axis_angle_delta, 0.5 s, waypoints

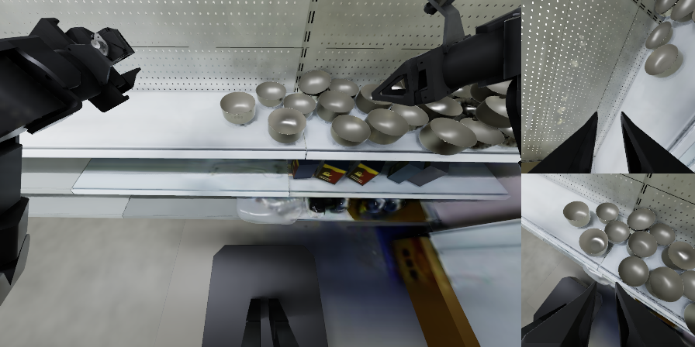R 499 -214 248, 56 33 -76, 51 -86 0, 27. L 538 270 283, 96 -16 -23, -28 -37 -88, 33. Base. Camera 217 24 428, 49 0 -87, 0 -100 0

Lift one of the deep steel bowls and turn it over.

right position: 0.0 0.0 0.0; gripper: 2.8
left position: 0.0 0.0 0.0; gripper: 3.3
base: 2.4 0.2 0.1
